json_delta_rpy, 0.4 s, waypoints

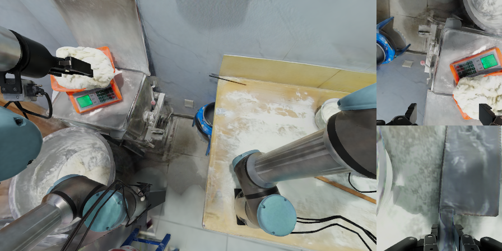R 257 -644 41, 0 0 -100, -99 15 0, 27. L 371 334 428, 48 1 -88, 0 100 2, 88. Camera 72 -2 767, 38 2 -92, 2 -100 -2

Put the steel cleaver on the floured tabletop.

{"right": {"position": {"x": 1.0, "y": -0.1, "z": -23.3}, "rotation": {"roll": 0.1, "pitch": 0.0, "yaw": 0.0}, "grip": 0.00}}
